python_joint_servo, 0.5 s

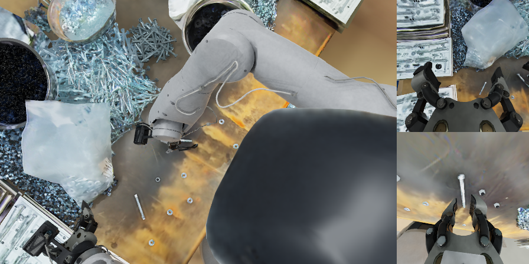R joints 16 -89 -65 -84 61 18 24, 372 -105 35, 0 0 -100, 42 -91 0, 29. L joints 88 -84 -94 -126 78 -7 -64, 462 255 256, 81 -9 -58, -12 -99 -1, 121. Camera 202 30 1071, 11 -18 -98, -86 -51 0
right.servo_j([0.281, -1.551, -1.138, -1.465, 1.066, 0.321, 0.412])
right.gripper.move(0.029)
left.servo_j([1.539, -1.471, -1.645, -2.198, 1.368, -0.114, -1.116])
left.gripper.move(0.121)

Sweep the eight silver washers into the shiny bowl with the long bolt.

right.servo_j([0.229, -1.577, -1.144, -1.411, 1.051, 0.308, 0.415])
right.gripper.move(0.028)
